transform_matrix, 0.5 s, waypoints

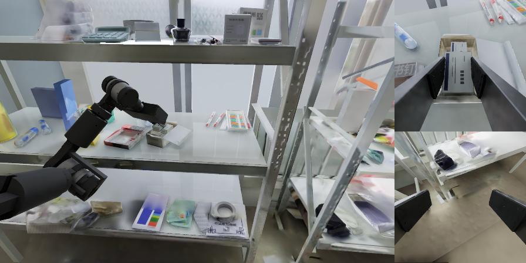R 628 -388 -221, 76 0 -65, -1 -100 -2, 86. L 700 547 95, 69 5 -72, 8 -100 0, 33. Base. Head 30 29. Camera 130 33 464, 77 43 -48, 49 -87 1
right matrix: 0.655 -0.013 0.756 0.628 -0.023 -1.000 0.004 -0.388 0.756 -0.020 -0.655 -0.221; gripper: 0.086
left matrix: 0.720 0.080 0.689 0.700 0.059 -0.997 0.055 0.547 0.691 0.001 -0.723 0.095; gripper: 0.033
base: 0.000 0.000 0.000
head: 0.523 0.505

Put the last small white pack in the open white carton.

right matrix: 0.654 -0.012 0.756 0.628 -0.024 -1.000 0.005 -0.388 0.756 -0.022 -0.654 -0.221
left matrix: 0.788 0.080 0.611 0.699 0.058 -0.997 0.055 0.549 0.613 -0.007 -0.790 0.072; gripper: 0.026
head: 0.520 0.504
